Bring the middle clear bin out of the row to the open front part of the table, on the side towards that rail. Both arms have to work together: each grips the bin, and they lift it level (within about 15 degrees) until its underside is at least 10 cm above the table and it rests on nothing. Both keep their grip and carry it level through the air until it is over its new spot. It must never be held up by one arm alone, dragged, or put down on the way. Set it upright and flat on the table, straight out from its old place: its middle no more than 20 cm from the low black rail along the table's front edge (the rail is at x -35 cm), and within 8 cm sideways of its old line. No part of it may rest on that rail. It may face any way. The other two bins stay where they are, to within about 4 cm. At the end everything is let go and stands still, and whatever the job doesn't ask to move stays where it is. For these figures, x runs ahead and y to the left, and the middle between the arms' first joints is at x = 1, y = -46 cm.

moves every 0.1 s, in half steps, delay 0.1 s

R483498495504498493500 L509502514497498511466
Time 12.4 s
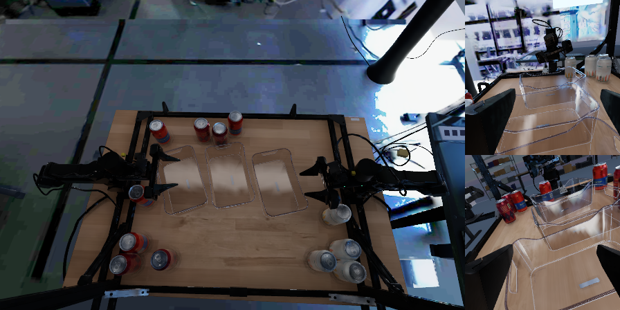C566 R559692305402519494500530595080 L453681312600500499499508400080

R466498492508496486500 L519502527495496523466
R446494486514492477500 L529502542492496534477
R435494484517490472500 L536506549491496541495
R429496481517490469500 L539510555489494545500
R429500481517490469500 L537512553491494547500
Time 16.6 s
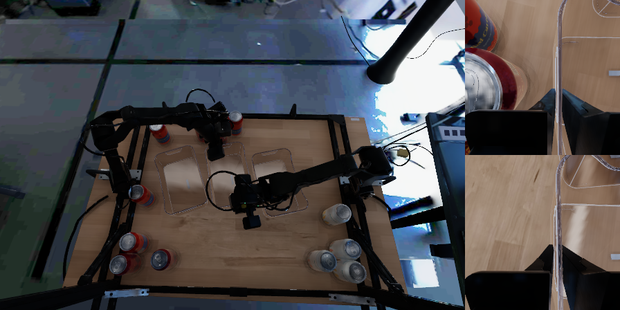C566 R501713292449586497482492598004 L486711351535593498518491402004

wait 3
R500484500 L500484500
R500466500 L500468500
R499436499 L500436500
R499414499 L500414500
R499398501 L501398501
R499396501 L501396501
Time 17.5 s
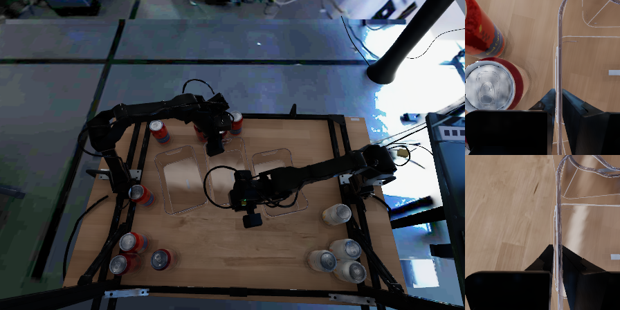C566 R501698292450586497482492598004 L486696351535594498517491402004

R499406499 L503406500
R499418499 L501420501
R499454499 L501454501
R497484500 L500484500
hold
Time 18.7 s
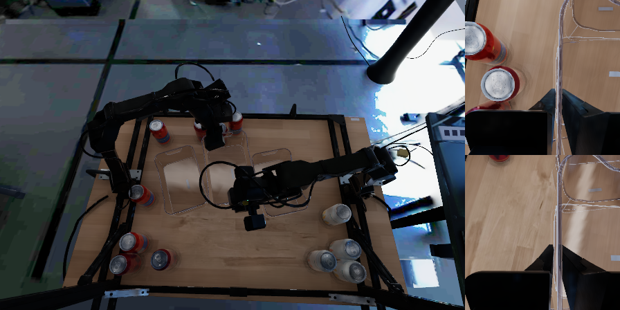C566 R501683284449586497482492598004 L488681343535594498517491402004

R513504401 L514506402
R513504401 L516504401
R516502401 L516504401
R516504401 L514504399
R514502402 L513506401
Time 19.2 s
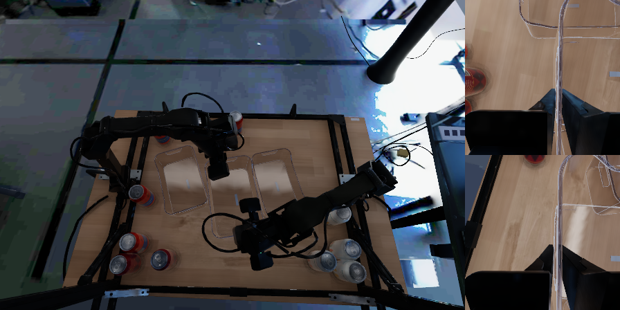C566 R505684258449586498481492598004 L492682318535594498517492402004

R514502402 L514504402
R514506402 L516508404
R513510404 L514514402
R509544433 L509548433
R505576463 L505578463
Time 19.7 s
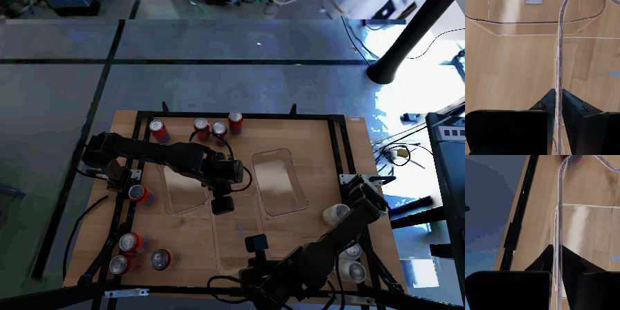C566 R509688235449586498481491598004 L495686294535594499518492402004

R500598489 L503600489
R500600497 L500602497
R500582503 L499584501
R500564503 L499564501
R499540501 L500540500
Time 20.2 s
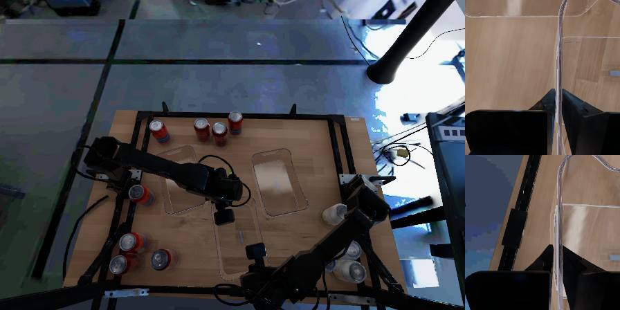C566 R509710234449586498481491598004 L495708293535594499518493402004

R499528501 L499528499
R499510501 L499514501
R500504503 L500504500
hold
hold
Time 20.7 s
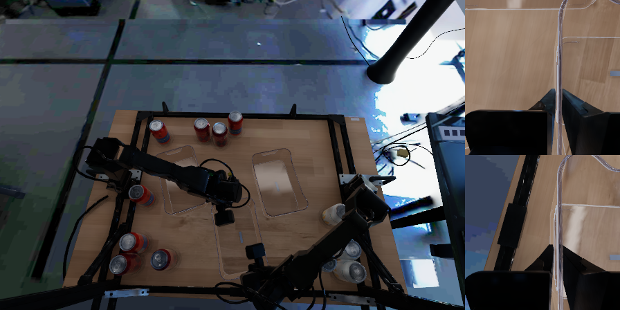C566 R509713234449586498481491598004 L495711293535594499518493402004

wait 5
R503500500500500500529 L499500501500500500529
R500498500500500500529 L497498500500500500529
R511486500501500499522 L487486499499502501522
R518468501 L480470500
R538438501 L462440502
R551416502 L449418501
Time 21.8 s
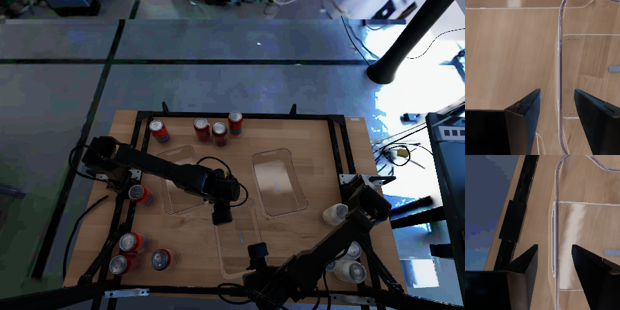C566 R513708234449586499481490598032 L491706294534594499517493402031

R551416502 L450416499
R542426502 L456430499
R524460501 L475460500
R508486500 L492486500
hold
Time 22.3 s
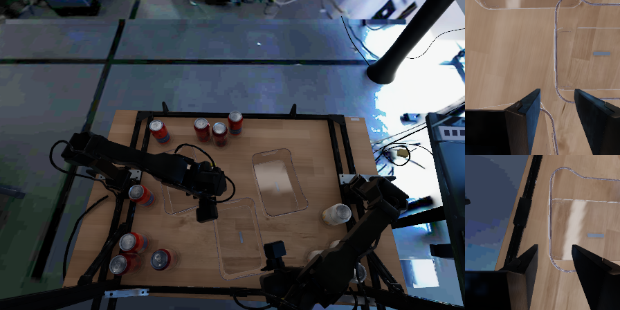C566 R521693234449586499481490598032 L483691293535594499517492402031

hold
hold
hold
hold
hold
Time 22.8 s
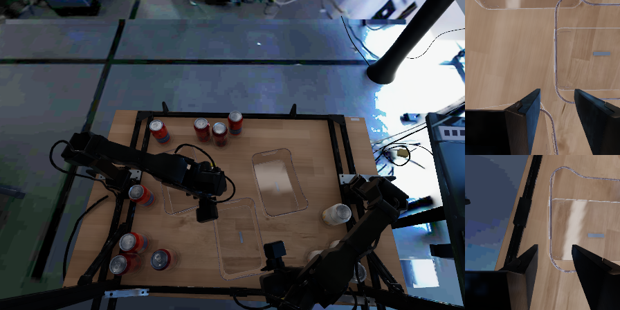C566 R521694234449586499481490598032 L483692293535594499517492402031

hold
hold
hold
hold
hold
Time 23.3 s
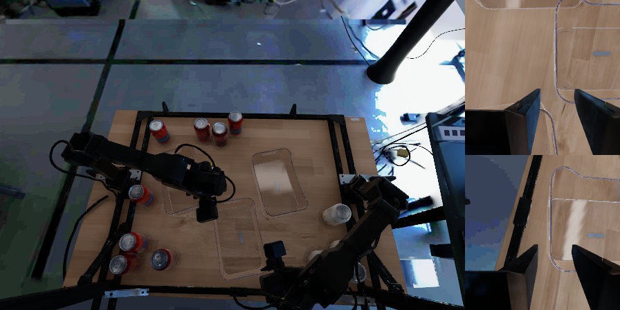C566 R521694234449586499481490598032 L483692293535594499517492402031

hold
hold
hold
hold
hold
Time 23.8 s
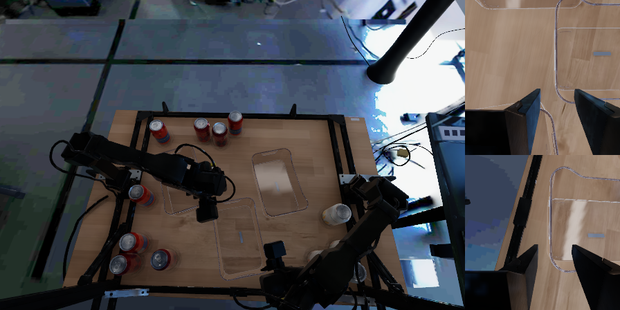C566 R521694234449586499481490598032 L483692294535594499517492402031

done
